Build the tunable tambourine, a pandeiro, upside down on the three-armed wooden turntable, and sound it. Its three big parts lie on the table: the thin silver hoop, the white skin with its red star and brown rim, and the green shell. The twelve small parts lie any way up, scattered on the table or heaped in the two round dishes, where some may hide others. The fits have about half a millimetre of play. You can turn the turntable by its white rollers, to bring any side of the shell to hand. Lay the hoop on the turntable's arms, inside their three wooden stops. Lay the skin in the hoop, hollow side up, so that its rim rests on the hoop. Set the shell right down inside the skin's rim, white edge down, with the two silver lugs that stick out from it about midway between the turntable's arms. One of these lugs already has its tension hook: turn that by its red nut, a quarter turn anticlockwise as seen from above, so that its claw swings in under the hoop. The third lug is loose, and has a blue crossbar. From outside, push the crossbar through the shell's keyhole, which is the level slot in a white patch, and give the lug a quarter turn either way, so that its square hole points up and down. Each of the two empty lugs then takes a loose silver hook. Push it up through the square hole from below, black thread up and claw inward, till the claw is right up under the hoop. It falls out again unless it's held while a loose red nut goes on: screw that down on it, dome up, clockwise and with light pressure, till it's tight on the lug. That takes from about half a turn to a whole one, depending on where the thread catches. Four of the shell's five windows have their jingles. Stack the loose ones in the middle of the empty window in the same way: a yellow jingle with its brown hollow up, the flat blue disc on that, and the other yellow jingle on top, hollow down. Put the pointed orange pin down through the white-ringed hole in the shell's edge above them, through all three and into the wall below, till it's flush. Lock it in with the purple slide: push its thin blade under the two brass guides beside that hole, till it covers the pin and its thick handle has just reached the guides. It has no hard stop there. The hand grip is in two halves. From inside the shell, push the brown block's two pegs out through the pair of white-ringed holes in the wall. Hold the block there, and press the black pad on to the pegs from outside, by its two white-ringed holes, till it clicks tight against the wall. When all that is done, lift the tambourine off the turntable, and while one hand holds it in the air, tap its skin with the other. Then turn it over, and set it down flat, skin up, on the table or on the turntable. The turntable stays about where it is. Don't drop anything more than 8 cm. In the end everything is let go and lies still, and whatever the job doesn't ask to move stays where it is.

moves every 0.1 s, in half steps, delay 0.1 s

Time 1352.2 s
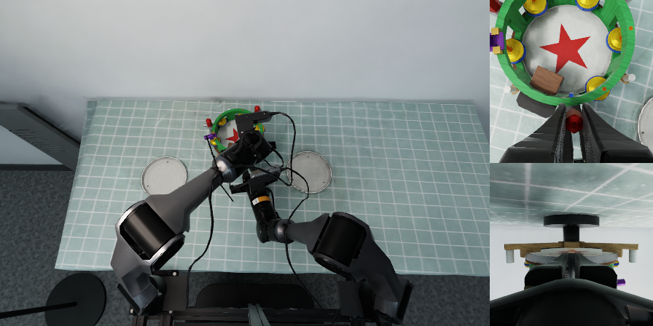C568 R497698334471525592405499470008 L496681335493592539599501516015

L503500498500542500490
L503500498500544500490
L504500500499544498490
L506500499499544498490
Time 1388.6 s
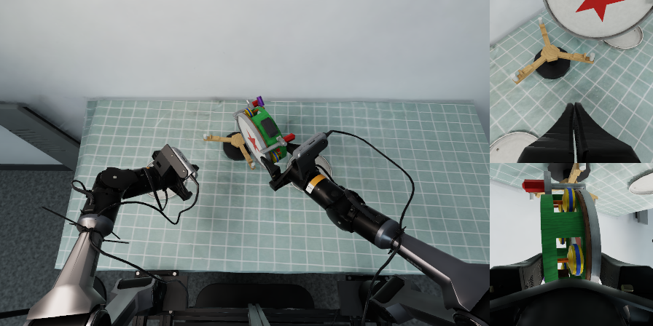C568 R514659325439535572423499436061 L464669316557568546562501422000

hold
R500504500
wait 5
L528496514499506498500
L554490527501510497500
L571486538503512496500
L575486545502510495500
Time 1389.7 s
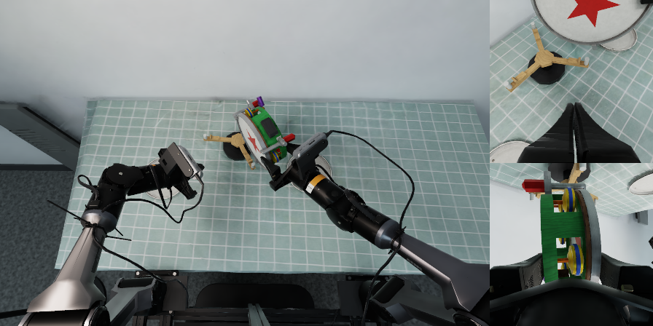C568 R514659325440535572423499436061 L469668317560568543558501418000

L579486548502510495500
L576486547500510496500
L574488543500510496500
L568490540500510496500
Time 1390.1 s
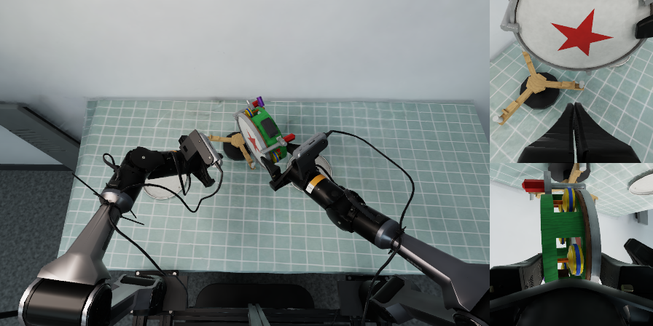C568 R514659325440535572423499436061 L481666324564566540552501415000

L560492533501508497500
L550494529501506497500
L540494523
L534496520499502498500
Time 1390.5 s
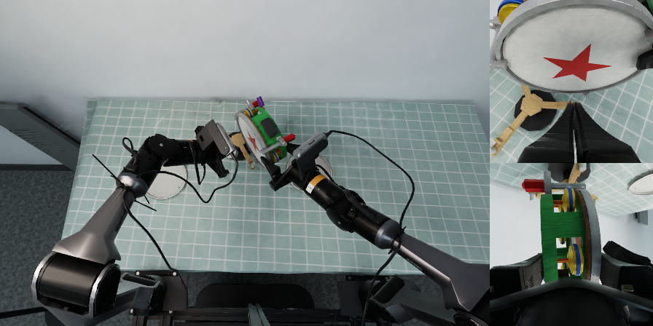C568 R514659325440535572423499436061 L490665329567565537547501412000

L528498517
L524500514499502498500
L521500513
L521500513
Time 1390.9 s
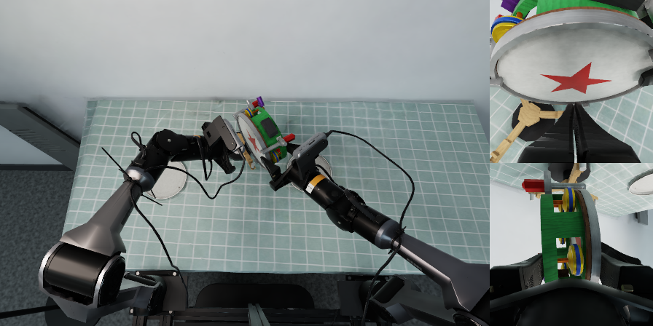C568 R514659325440535572423499436061 L493664331568564536546500411000

L521498513
L521498513500502500500
L516500512
L509502509
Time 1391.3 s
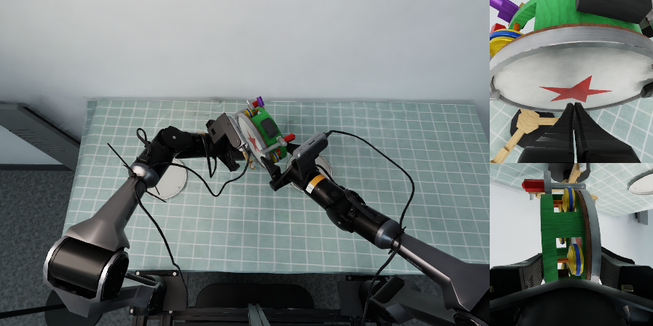C568 R514659325440535572423499436061 L496664332569564535546500411000

L507504505
L506504503
L505502504
L505502504
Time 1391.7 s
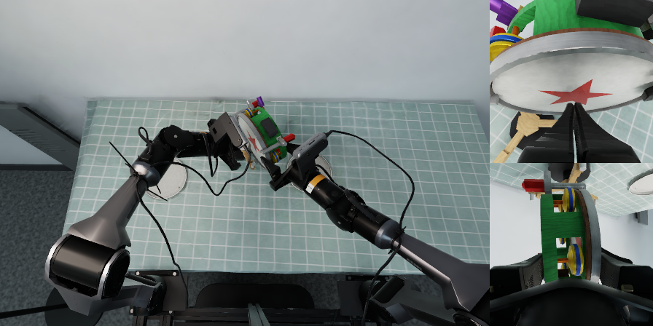C568 R514659325440535572423499436061 L497664333569563535545500411000

L502502503
hold
hold
L506500503
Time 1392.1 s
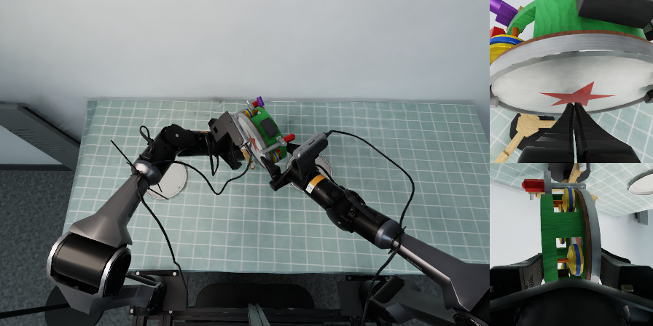C568 R514659325440535572423499436061 L497664333569564535545500411000

L512500505
L510500506
L511500508
L513500507
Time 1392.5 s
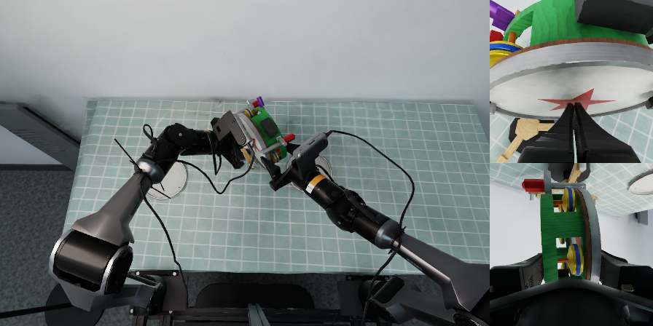C568 R514659325440535572423499436061 L499664334569564535545500411000

L512500505
L513498507
L516496507
R496498497 L516496507
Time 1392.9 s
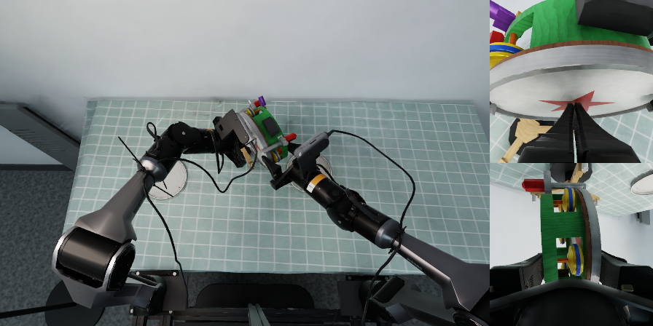C568 R515660326440535572422498437061 L500664335568565535545500411000

R495498496 L500500500
R493498495 L500500500500500500500
R493498495
R493498495
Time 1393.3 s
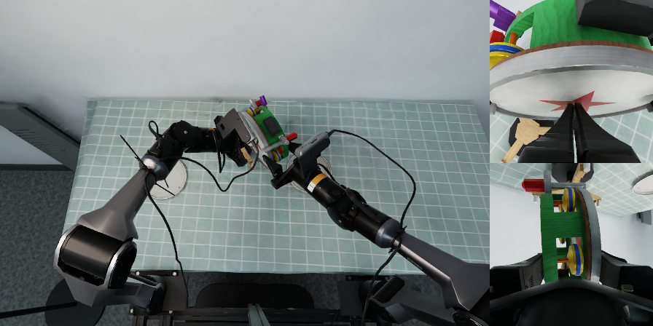C568 R515660326441536572422498437061 L500664335568565535545500411000

R493498495
R495498496
R495498496
R495498496 L484500493
R495498496 L467502486
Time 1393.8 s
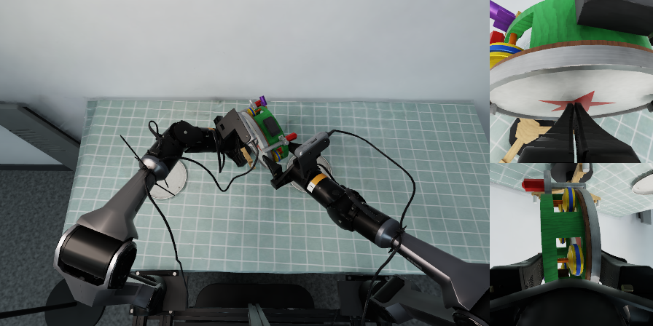C568 R515660326441536572422498437061 L500665335568565534545500411000

R495498496 L464502484
L470498482
R511498508 L493494492
R513498511 L513492499
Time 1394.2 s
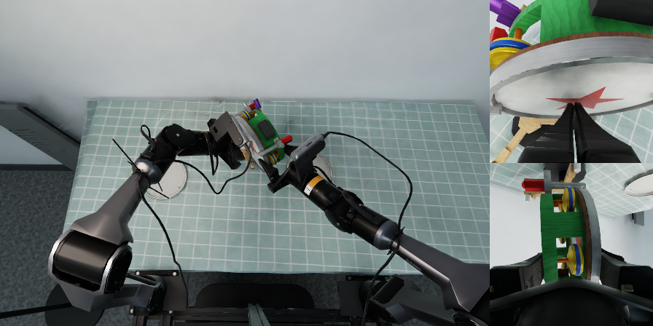C568 R513660324438535570425499434061 L496666334567565535546501411000

R512498509 L528490505
R511500508 L539490513
R507500505 L528494510
L516496505
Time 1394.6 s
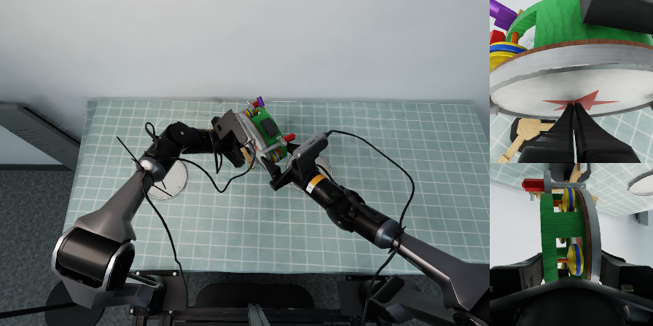C568 R515660326440535572423499436061 L499665335567565535546500411000

R495500496 L490498490
R494500494 L469500481
R494500494 L443504467
L425504459
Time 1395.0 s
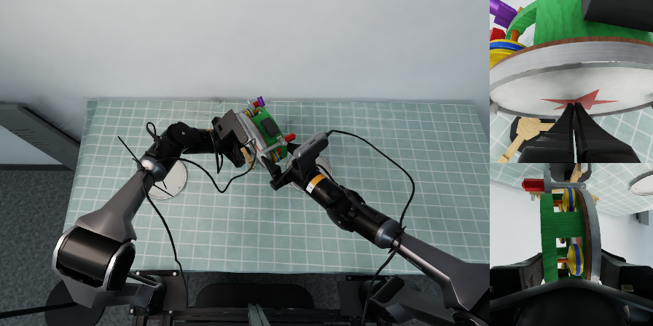C568 R514660325440535571423499436061 L498665334567565535546500411000

R505500504 L422510454501496497500
R505500504 L423516451503492496500
R505500504 L429520455502490495500
L430520456503488494500
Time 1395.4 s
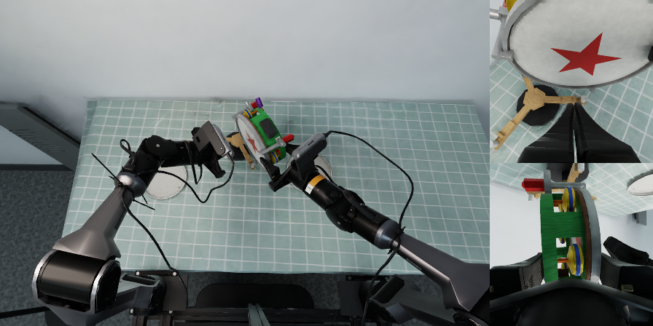C568 R514660325439535571424499435061 L485668328566565538550501413000

L428520457503488494500
L431520458503488494500
L433520457503488494500
L435520456505488493500
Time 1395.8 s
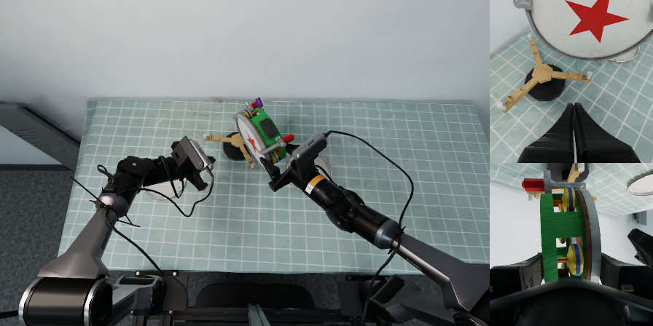C568 R514660325439535571424499435061 L472672322563563544557500418000

L438518459505490493500
L459510468503494494500
L468506472503496494500
L472506474502496495500
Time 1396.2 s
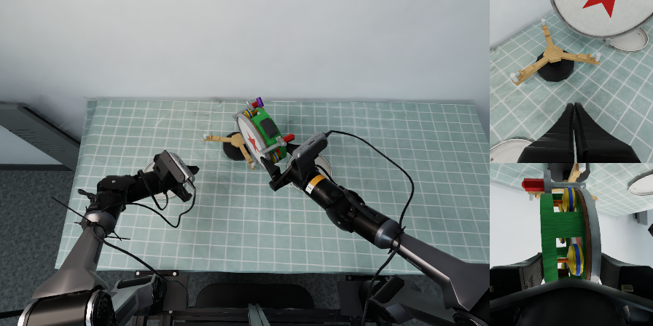C568 R514660325439535571423499436061 L462675318561561550563501422000

L475508475502496495500
L478506478503498496500
L484504479504498495500
L488500482504498495500
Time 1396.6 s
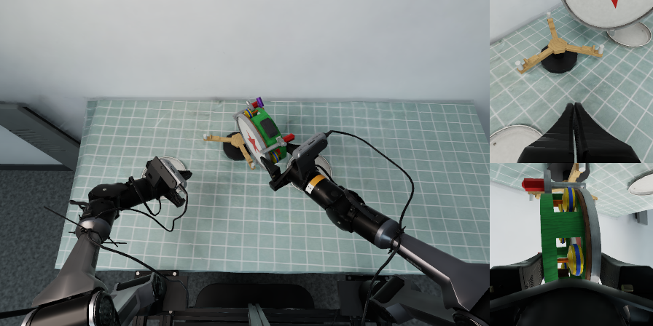C568 R514660325439535571423499436061 L457677315560561552565500424000

L490500483
L491500484
L491500484502500495500
L493500483
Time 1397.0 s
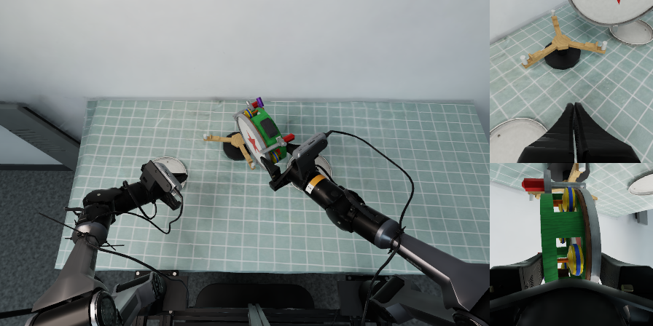C568 R514660325439535571423499436061 L454678314559560554567501426000

L498500485
L505500488
L508498489
L508498489
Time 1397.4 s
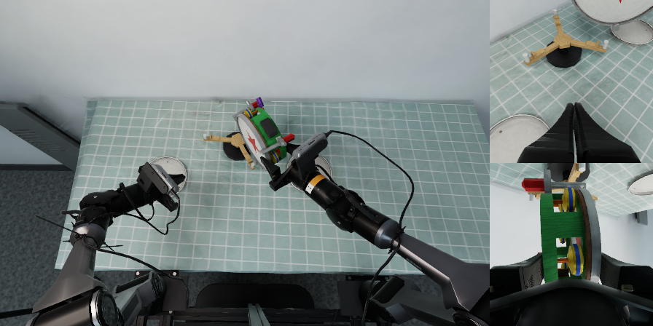C568 R514660325439535571423499436061 L453678313559559554567500426000

L508498489
L506498490
L505498493
L504498495
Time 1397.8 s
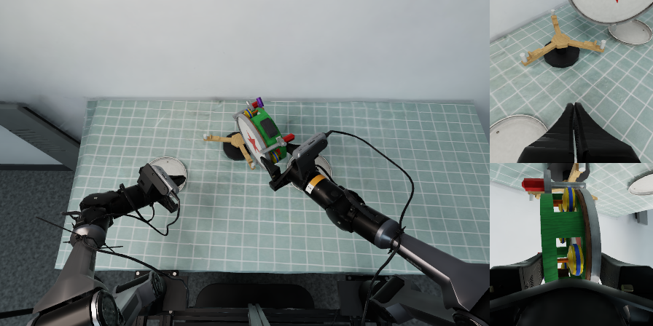C568 R514660325439535571423499436061 L454678312560559554567500426000

hold
hold
hold
hold
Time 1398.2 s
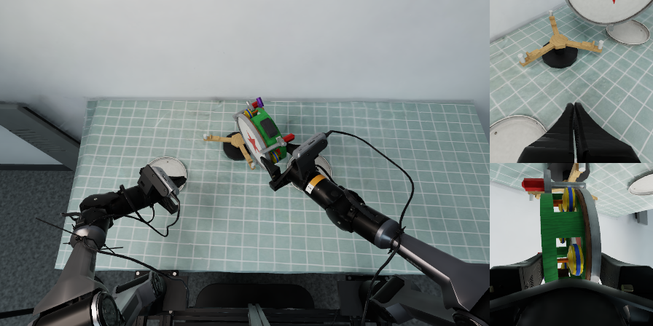C568 R514660325439535571423499436061 L454678312561559554566500425000

R499488498493500508490
R497476499485500518490
R495476503477502529490
R494478506473502533490
R494486510470502537490
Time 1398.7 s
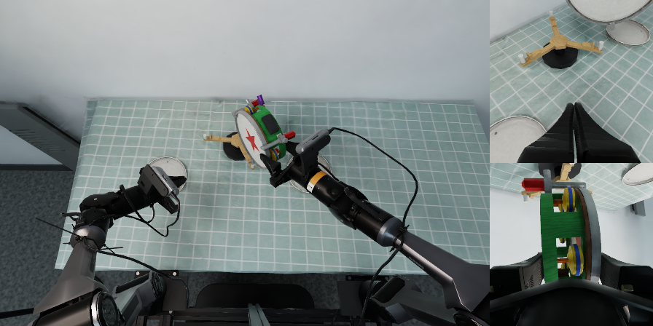C568 R513657326437534569424485437061 L454678312561558554566500425000

R492490514470500537490
R487496518468500538490
R485504522468500536490
R484510525468502536490
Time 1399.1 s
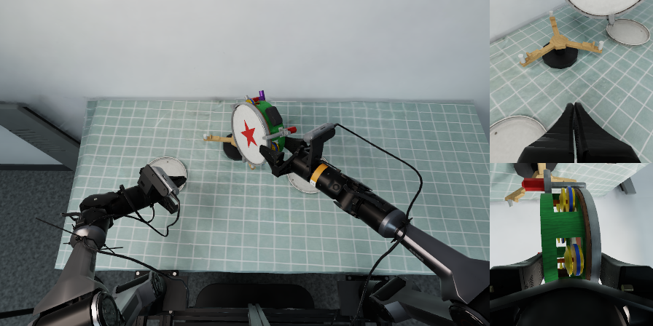C568 R512654328430530565429461442061 L454678312561558554566500425000

R484514529467502535490
R484516534468502536490
R485518536466504537490
R485520536466504537490
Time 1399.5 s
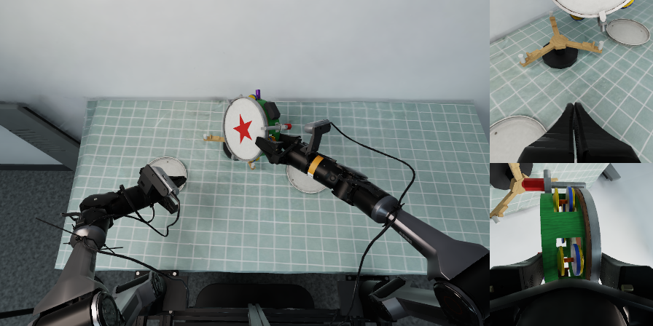C568 R509655333425526561439438451061 L454678312561558554566500425000

R485522536466504537490
R485522536468504536490
R486524537468504536490
R488524536468504538490
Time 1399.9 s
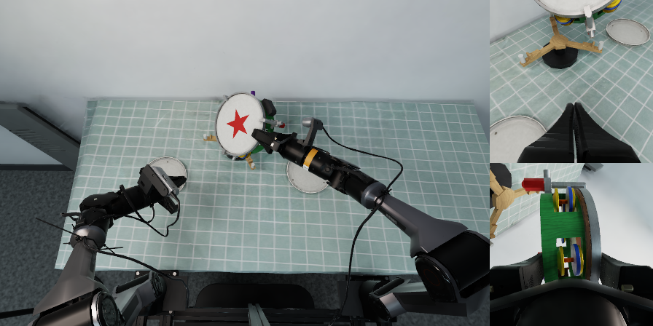C568 R506658338421521557453420464061 L454678312561558554566500425000

R489524538467506539490
R492522534465506540490
R492522534466508542490
R495522532466508542490
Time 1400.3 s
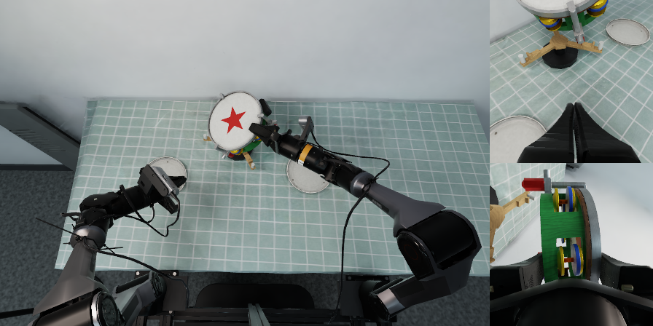C568 R503662342417514555470407479061 L454678312561558554566500425000

R496524530466508542490
R498524526466508542490
R501522522466508542490
R503528517470506537490
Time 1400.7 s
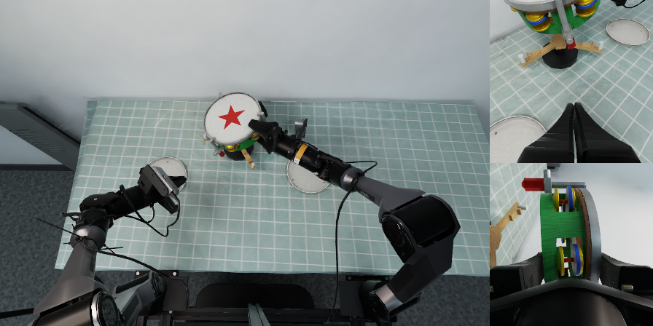C568 R501667346416507554490401496061 L454678312561558554566500425000

R502532512476506531490
R503524510484506520490
R505524509488506511490
R504522507490506506490
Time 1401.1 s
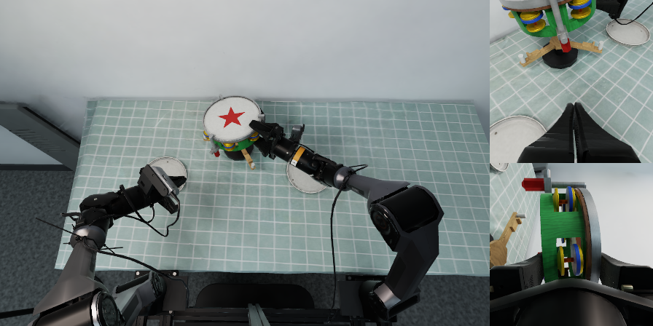C568 R500671347416502555503400508061 L454678312561558554566500425000

R504522507490504503490
R503518505492504502490
R503516505492504502490
R503518505491504500490
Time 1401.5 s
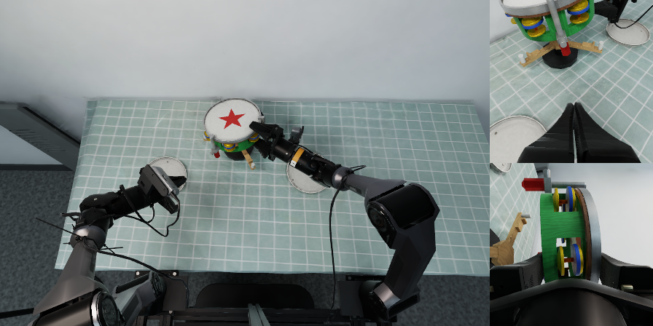C568 R500674347417503555504401511061 L454678312561558554566500425000

R501520506491504500490
R502524508490504499490
R503520505492504498490
R504516503493504499490
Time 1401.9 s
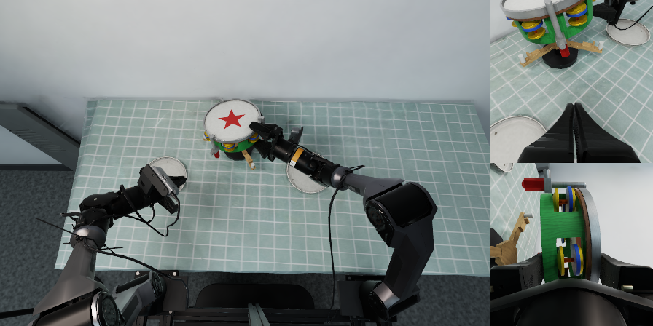C568 R500675348417504555504401513061 L454678312561558554566500425000

R504512503496504500490
R503510501
R503510501
R503508501
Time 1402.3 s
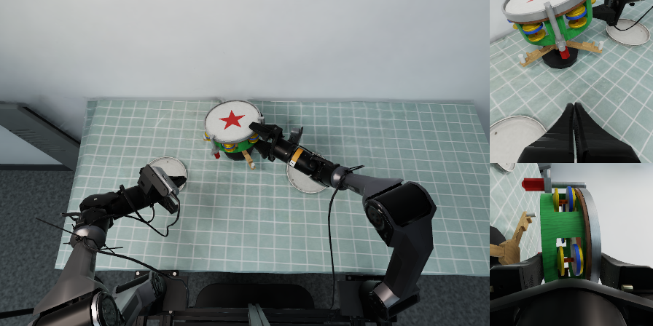C568 R500676348417505556503401513061 L454678312561558554566500425000

R503506501
R503506501
R503506501
R502506499
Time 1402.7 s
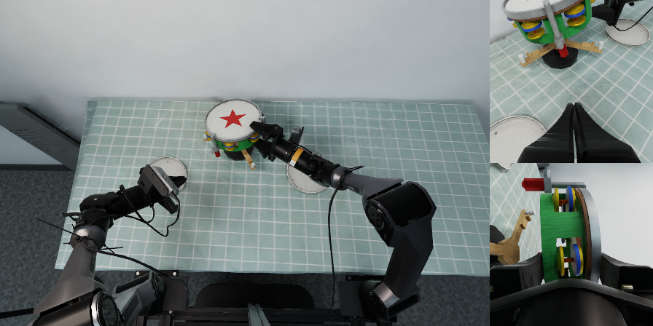C568 R501676349418504557504401514061 L454678312561558554566500425000

R501506497
R501504497
hold
hold
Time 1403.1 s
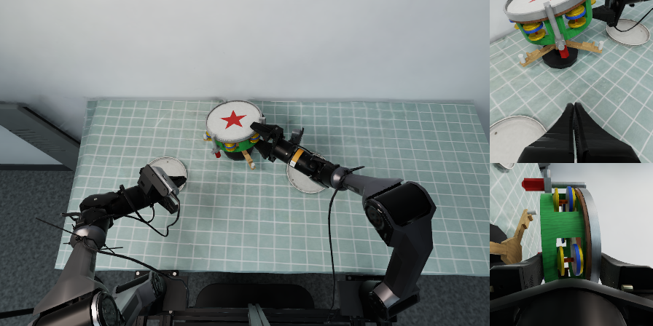C568 R501677349418505557504401515061 L454678312561558554566500425000

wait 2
R501506502
R501512502501500497490
R501510502
R499512503
R501512502
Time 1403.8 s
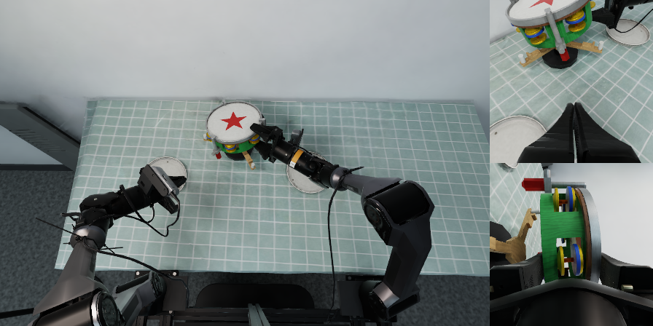C568 R501679348418506557503401515061 L454678312561558554566500425000

R501510502
R499508503502500499490
R499506503
R499504503
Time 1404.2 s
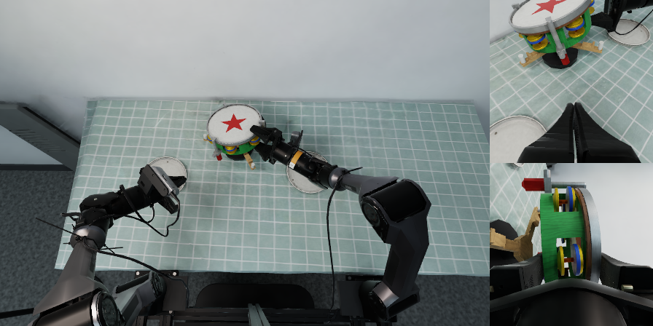C568 R501682349418508557501401516061 L454678312561558554566500425000

R499504503
R498502501
R498502501
R498502501
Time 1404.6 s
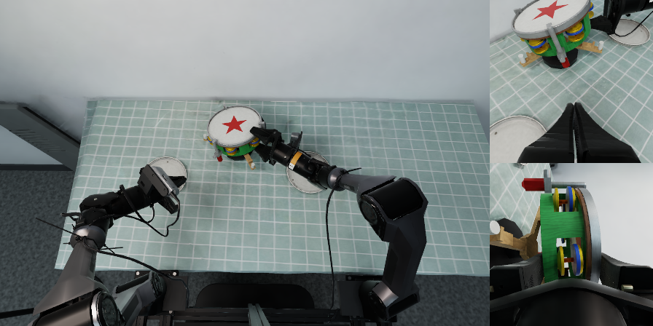C568 R501684349418509557500401516061 L454678312561558554566500425000

R498502501
R498504501
R498506501
R498508501
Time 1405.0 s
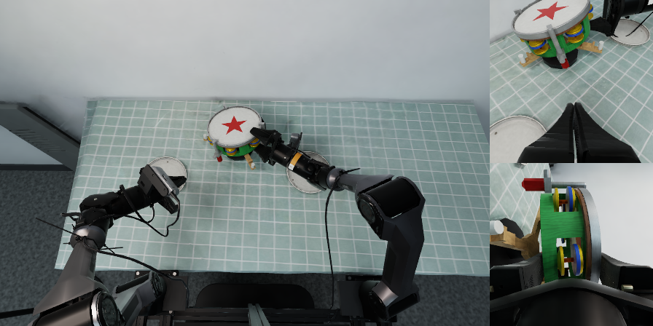C568 R501685349418508557501401515061 L454678312561558554566500425000

R498512501
R498514501
R498516501
R498518501
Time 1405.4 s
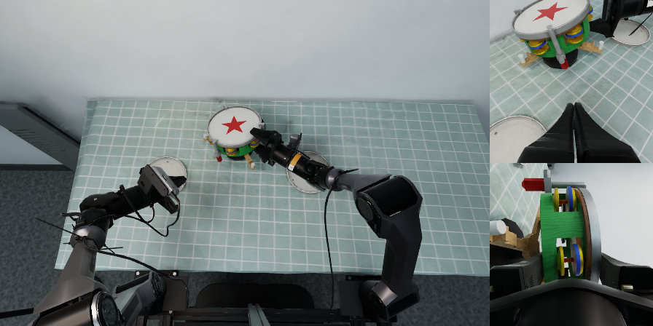C568 R501685349418506557503401514061 L454678312561558554566500425000

R498518501
R500500500500500500490
hold
hold
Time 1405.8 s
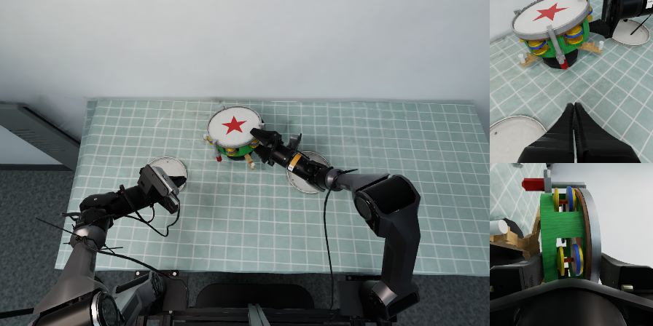C568 R501685349418505557504401514061 L454678312561558554566500425000

hold
R500502500499500498523
R500500500500500496523
R500500500500500496519
R500512500498500492500
